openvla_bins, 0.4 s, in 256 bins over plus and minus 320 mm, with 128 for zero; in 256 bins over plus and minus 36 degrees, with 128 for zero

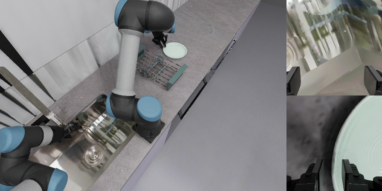R 160 -403 1257, 43 61 66, 85 -3 -53, 21. L -328 176 740, 29 15 94, 79 -60 -15, 65. Camera 1077, 0 -56 -83

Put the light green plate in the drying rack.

129 129 129 128 128 128 61 128 128 128 128 128 128 194
